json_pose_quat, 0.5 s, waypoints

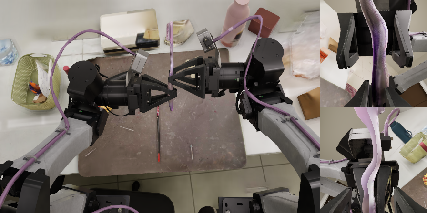R 274 -4 293, 1 100 -1, 67 -1 -74, 46. L 246 5 268, 0 -100 0, -70 0 72, 14. Camera -3 -5 861, 34 5 -94, 2 -100 -5
{"right": {"position": [0.274, -0.004, 0.293], "rotation": [0.656, -0.662, -0.254, -0.257], "gripper": 0.046}, "left": {"position": [0.246, 0.005, 0.268], "rotation": [0.655, 0.655, -0.265, 0.266], "gripper": 0.014}}

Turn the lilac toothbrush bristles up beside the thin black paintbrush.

{"right": {"position": [0.341, -0.074, 0.275], "rotation": [0.547, -0.765, -0.072, -0.332]}, "left": {"position": [0.294, 0.029, 0.225], "rotation": [0.600, 0.763, -0.069, 0.232], "gripper": 0.000}}
